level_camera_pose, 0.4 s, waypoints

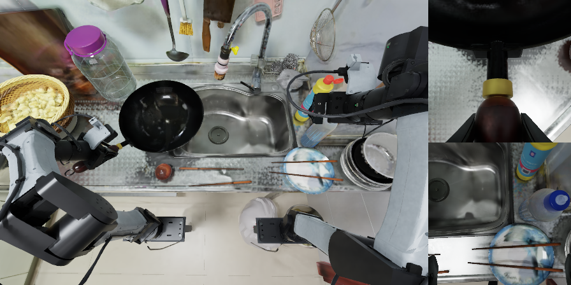R 288 399 268, 1 88 48, 100 1 -3, 98. L -361 570 237, 29 89 36, 72 4 -69, 32. Camera 709, -2 91 42, 100 2 0
R572600317501588548600501497098 L410643309529589536572504431032

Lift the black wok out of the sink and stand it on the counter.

L381645299528584547583503445000
